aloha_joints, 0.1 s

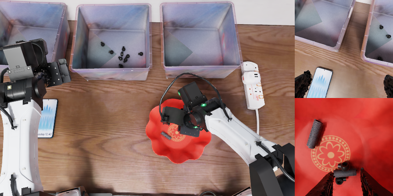R joints 28 98 57 -40 -7 -54, 278 -91 59, 9 16 -98, 98 -16 7, 32. L joints 13 85 77 -43 2 0, 390 345 250, 62 15 -77, 23 -97 0, 89. Camera 57 45 914, 35 0 -94, 2 -100 1
[0.223, 1.480, 1.338, -0.744, 0.032, 0.000, 1.00, 0.484, 1.703, 0.998, -0.706, -0.114, -0.937, 0.35]

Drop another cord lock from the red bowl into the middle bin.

[0.223, 1.480, 1.338, -0.744, 0.032, 0.000, 1.00, 0.485, 1.733, 0.998, -0.712, -0.129, -0.961, 0.35]
